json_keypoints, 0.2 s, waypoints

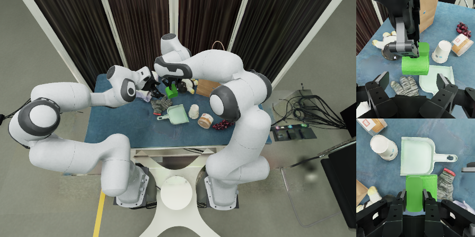R 503 34 206, -14 -6 -99, -37 93 0, 24. L 474 107 218, 25 -63 -73, -93 -38 1, 80. Camera -196 -7 1159, 46 1 -89, 3 -100 1
{"right": {"points": [519.8, 40.5, 324.9, 511.5, 13.2, 206.2, 495.2, 54.4, 206.2]}, "left": {"points": [443.2, 182.7, 306.0, 427.2, 87.9, 218.4, 520.0, 125.6, 217.9]}}

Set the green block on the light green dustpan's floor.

{"right": {"points": [519.6, 40.9, 325.1, 507.2, 25.1, 206.4, 499.9, 43.7, 206.4]}, "left": {"points": [447.7, 171.3, 294.3, 431.9, 76.6, 206.8, 524.2, 114.2, 206.3]}}
